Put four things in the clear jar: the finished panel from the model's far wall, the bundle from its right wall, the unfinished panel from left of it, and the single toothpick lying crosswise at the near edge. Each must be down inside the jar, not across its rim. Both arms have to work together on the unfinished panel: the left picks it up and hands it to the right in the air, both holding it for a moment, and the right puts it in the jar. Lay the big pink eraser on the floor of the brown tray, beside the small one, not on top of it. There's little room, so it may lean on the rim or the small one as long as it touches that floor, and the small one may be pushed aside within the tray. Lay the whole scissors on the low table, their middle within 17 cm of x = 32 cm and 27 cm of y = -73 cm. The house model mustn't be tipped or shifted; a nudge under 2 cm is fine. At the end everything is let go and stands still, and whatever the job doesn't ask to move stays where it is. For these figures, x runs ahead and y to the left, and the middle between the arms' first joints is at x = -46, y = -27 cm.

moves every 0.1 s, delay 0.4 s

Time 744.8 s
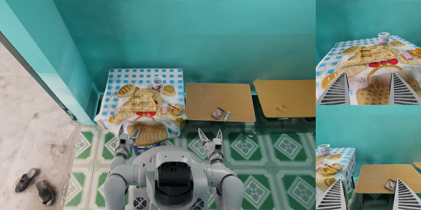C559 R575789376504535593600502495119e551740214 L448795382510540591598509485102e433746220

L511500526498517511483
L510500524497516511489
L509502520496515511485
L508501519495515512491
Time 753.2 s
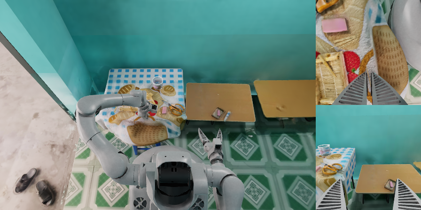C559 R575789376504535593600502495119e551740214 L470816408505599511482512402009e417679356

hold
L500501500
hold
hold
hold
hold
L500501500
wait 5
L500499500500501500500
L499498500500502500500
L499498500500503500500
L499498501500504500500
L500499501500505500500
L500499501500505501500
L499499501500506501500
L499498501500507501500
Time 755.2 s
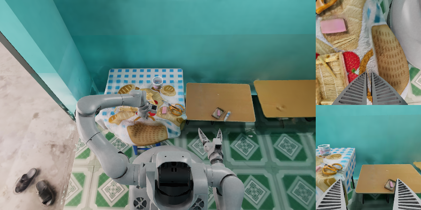C559 R575789376504535593600502495119e551740214 L469816408506599511479512403009e417679356

L499498501500508500500
L500498501501509500500
L500499501501510501500
L500499500500510501500
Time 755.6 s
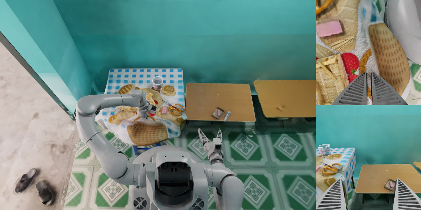C559 R575789376504535593600502495119e551740214 L469816409505599510471512405009e417678356

L500499500500511501500
L500499500501511501500
L500499499501511501500
L500500499501511501500
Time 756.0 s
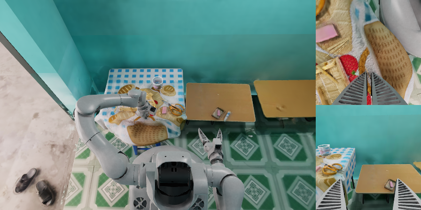C559 R575789376504535593600502495119e551740214 L469816409506599511458512410009e417677356

L500500499500511501500
L500500498500511501500
L500500498500511501500
L499500498500511501500
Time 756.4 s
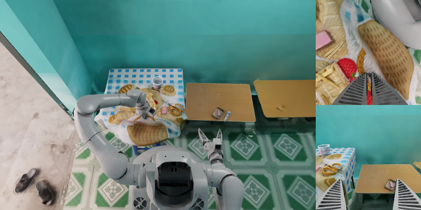C559 R575789376504535593600502495119e551740214 L469816410506599511444513418009e417677355

L499500498501511501500
L499500498501511502500
L499500499500511502500
L499500499500511501500
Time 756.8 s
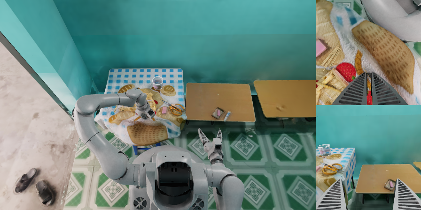C559 R575789376504535593600502495119e551740214 L469816410507599511431512428009e417676355

L499500499500511501500
L499500498501511501500
L499500499501511501500
L499500499500511501500
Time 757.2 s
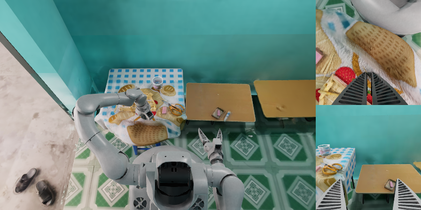C559 R575789376504535593600502495119e551740214 L469816410506599511420512441009e418676355

L499500499500511502500
L499500499501511502500
L499500499501511501500
L499500499500511501500
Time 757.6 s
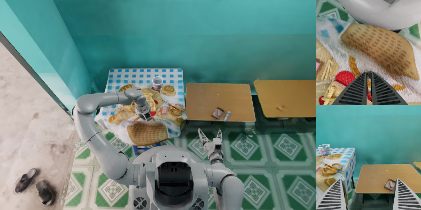C559 R575789376504535593600502495119e551740214 L469816410507599511412511454009e418675355

L499500499500511501500
L499500500501511501500
L499500499501511501500
L499500499501511501500
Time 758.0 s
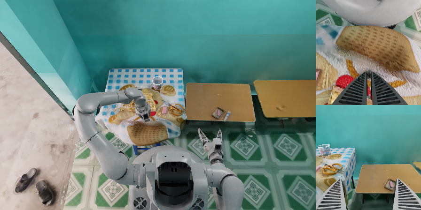C559 R575789376504535593600502495119e551740214 L469816410507599511405510469009e419675356

L498500499500511502500
L498500499500511502500
L499500500500511501500
L500500500501511501500
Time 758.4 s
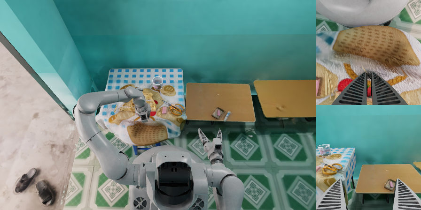C559 R575789376504535593600502495119e551740214 L469816410507599511402509483009e420674356

L500500500501511501500
L499500499501511501500
L500500499500509501500
L500500500500500500500
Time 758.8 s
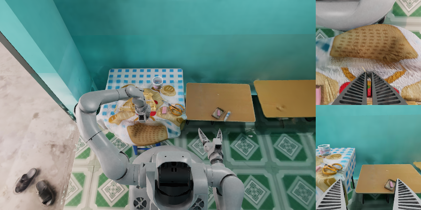C559 R575789376504535593600502495119e551740214 L469816410507599510400507501009e421674356

L500500500500500500500
hold
hold
hold
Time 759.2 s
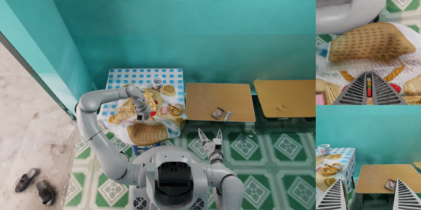C559 R575789376504535593600502495119e551740214 L469816410507599510401506512009e422674357

L500497500
L500495500
L500487501500500500515
L501480500500500500515
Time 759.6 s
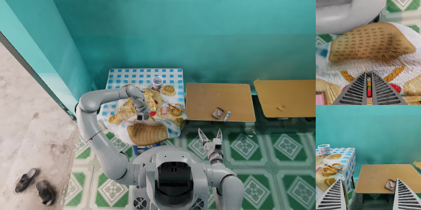C559 R575789376504535593600502495119e551740214 L469816410507599510401506512009e422674357

L501485501500500500509
L502493501
L502498500
L502498500
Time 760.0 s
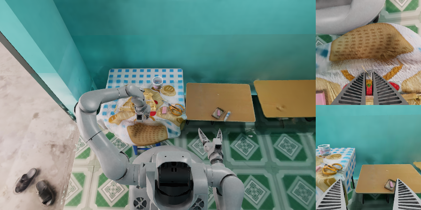C559 R575789376504535593600502495119e551740214 L468813410506599510401505513019e422672356

L502498500
hold
hold
hold
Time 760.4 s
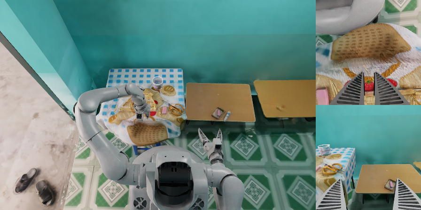C559 R575789376504535593600502495119e551740214 L468811410506599510401505513023e422671355

hold
L502502497500491499488
L504503493499483498488
L503504492499481498493
L503504493499481498500
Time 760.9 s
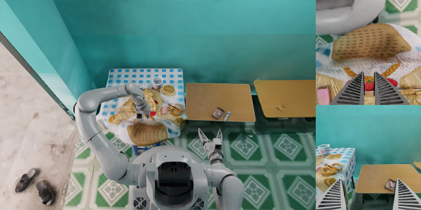C559 R575789376504535593600502495119e551740214 L469810410507599510401505513023e422671355

L503504492499480498500
L502504492499480499500
L502504492499482499500
L502503493500485499500
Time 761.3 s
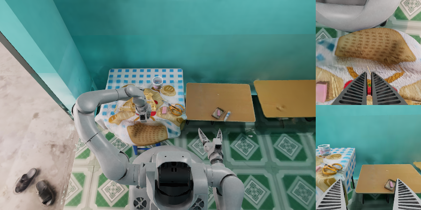C559 R575789376504535593600502495119e551740214 L470811407507599510401508491010e420671354

L502503495500488499500
L501504497500493499500
L501505499500496499500
L501507498499497499500
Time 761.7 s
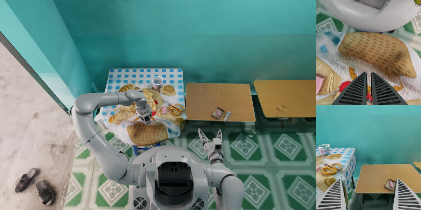C559 R575789376504535593600502495119e551740214 L471812404506599510406509467010e418671353

L501507498499497500500
L501505500
L500503500
hold
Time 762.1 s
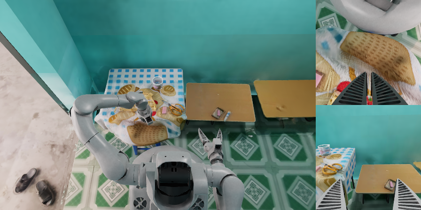C559 R575789376504535593600502495119e551740214 L472814402506599511411511456010e417672353

hold
hold
L500502501
L500504501
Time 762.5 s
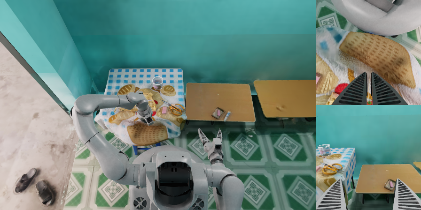C559 R575789376504535593600502495119e551740214 L472815402506599511412510454010e417673354

L500505501
L500505501
L499505501
L499505501
L499504501
L499503501
L499501502501500500495
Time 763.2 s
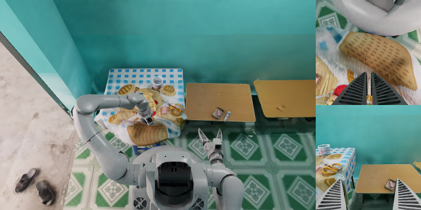C559 R575789376504535593600502495119e551740214 L472817402506599510412511454010e418674355

L498501502501500500495
hold
hold
hold
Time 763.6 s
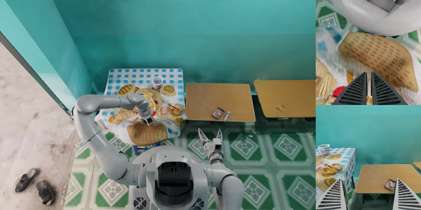C559 R575789376504535593600502495119e551740214 L472818402507599510412511454010e418674355

hold
L500496500
L500492499
L500489500
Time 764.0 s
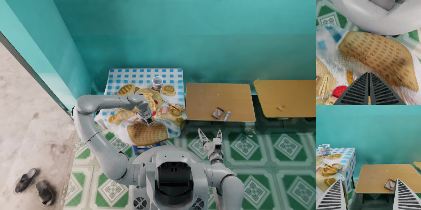C559 R575789376504535593600502495119e551740214 L472818402506599511412511454000e418674355

L500488500
L501482506
L501476512
L500483510
L501494504
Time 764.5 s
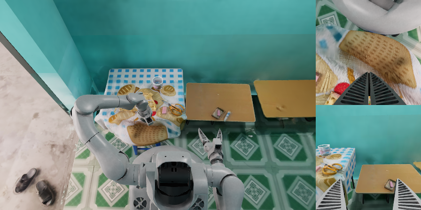C559 R575789376504535593600502495119e551740214 L471816403506599512412511454000e417673354

hold
L501499499
L502499498
L502500498
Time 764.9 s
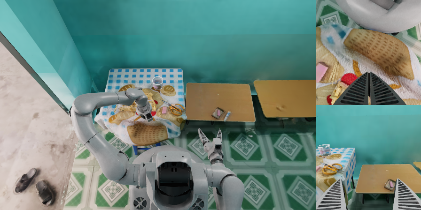C559 R575789376504535593600502495119e551740214 L471809406506599512412511454000e417670352

hold
hold
hold
L503493512500493497500
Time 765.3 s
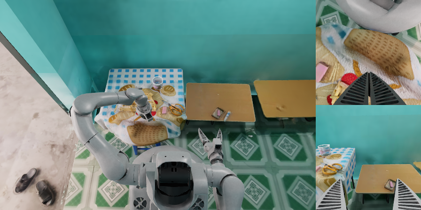C559 R575789376504535593600502495119e551740214 L471809406506599511412511454000e417670352

L506487525500485494500
L506484533501481494500
L505485532500481494500
L505485531500481494500
L505486531501481494500
L505486531501481494500
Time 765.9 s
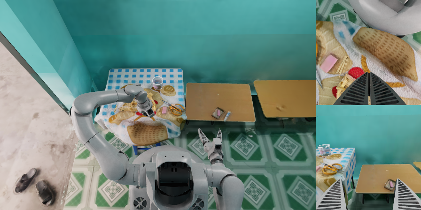C559 R575789376504535593600502495119e551740214 L474805412511599512420516443000e417671352

L505486532501481493500
L505485532501481493500
L505486532500481494500
L505486532500481494500
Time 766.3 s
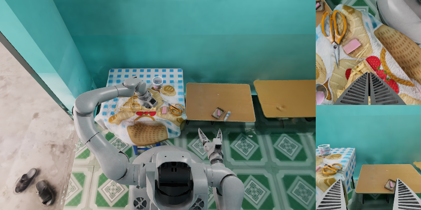C559 R575789376504535593600502495119e551740214 L477799422516598515437522426000e418671353

L505487531500481493500
L505489530500482493500
L505490531500482492500
L505492530499483491500
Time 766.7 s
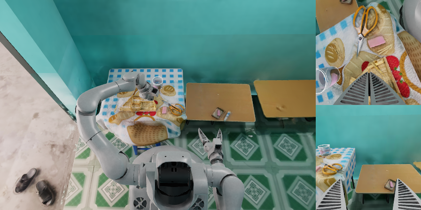C559 R575789376504535593600502495119e551740214 L481792436521595521465528411000e420672355

L504494529498483491500
L504496529498483491500
L504498529498484490500
L504499528498484489500
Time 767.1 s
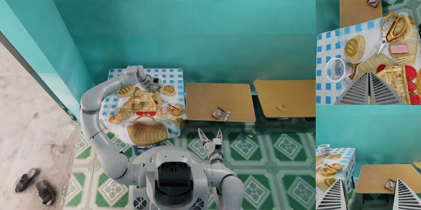C559 R575789376504535593600502495119e551740214 L485787446526593526489530405000e423674357

L504501527497484489500
L504502527497485488500
L504503527497485487500
L503504527497485487500
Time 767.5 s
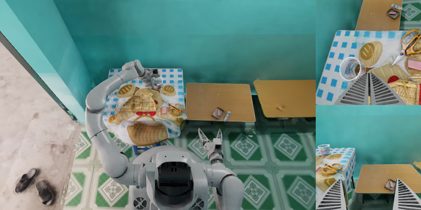C559 R575789376504535593600502495119e551740214 L489783459534589531518526405000e427679361

L503505526497486488500
L504505526497486488500
L505505526497486488500
L503513518497490491500
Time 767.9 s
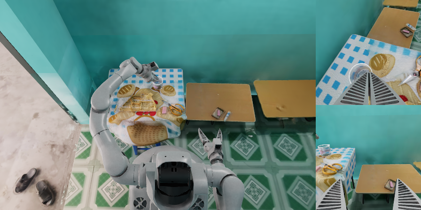C559 R575789376504535593600502495119e551740214 L492781471544582536542517411000e430685364

L501521510498494495500
L501524504499497498500
L500526501
L500526499
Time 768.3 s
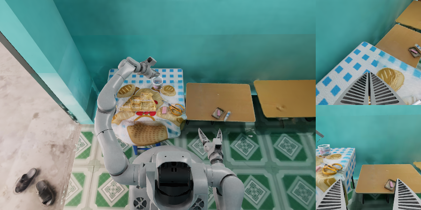C559 R575789376504535593600502495119e551740214 L495781480550576542559505419000e434691367

L500524499
L499517500
L498515500
L498514500
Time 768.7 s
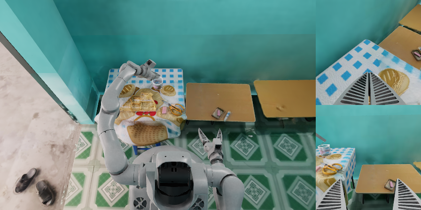C559 R575789376504535593600502495119e551740214 L496789483551575543563501423000e437697369

L498514499
L498511499
L497510500
L497508501
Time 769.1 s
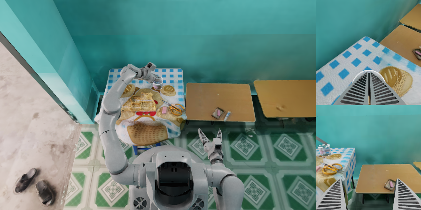C559 R575789376504535593600502495119e551740214 L496796483551574543564501423000e438701370

L498508500
L498508499
L497508499
L497507500
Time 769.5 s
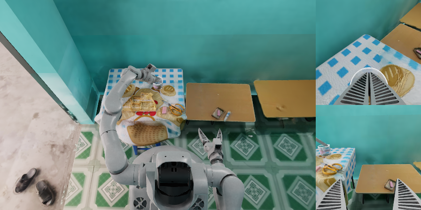C559 R575789376504535593600502495119e551740214 L496800483551574543564501423000e439703370

L497505500500500501510
L498503500500500501510
L498502500500500501507
L498502500
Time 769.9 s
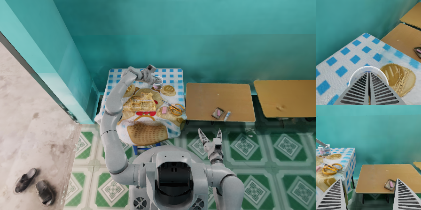C559 R575789376504535593600502495119e551740214 L497801483552574543564500423000e440704370

L497502500
L498502500
L499501499
hold
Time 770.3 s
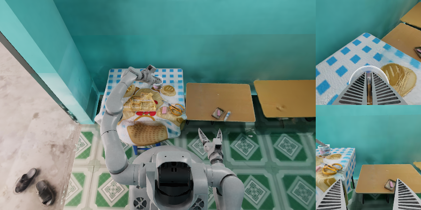C559 R575789376504535593600502495119e551740214 L496802483551574543564501423009e440704370

hold
hold
hold
L499491500
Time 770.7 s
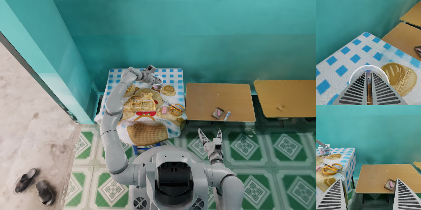C559 R575789376504535593600502495119e551740214 L496802483551575543563501423009e440704370

L498482500
L496474492499501502500
L494472484497502504500
L491481475495503507500
L490491469494504509500
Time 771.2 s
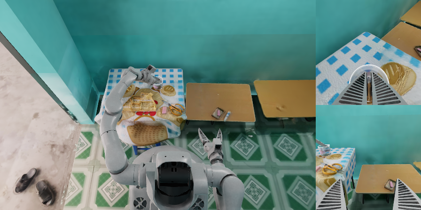C559 R575789376504535593600502495119e551740214 L495801482551575543564501423009e439703370

L490496468494504510500
L490496469494503510500
L490498467493504510500
L491498468494504510500
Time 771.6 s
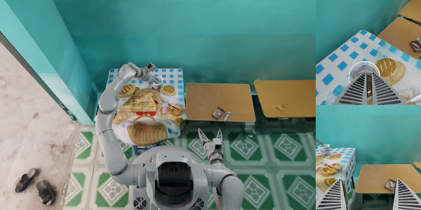C559 R575789376504535593600502495119e551740214 L493794476547580538562502421009e434695368

L492499469494504510518
L491501467493504510518
L493501468494504510510
L493502468494504510500
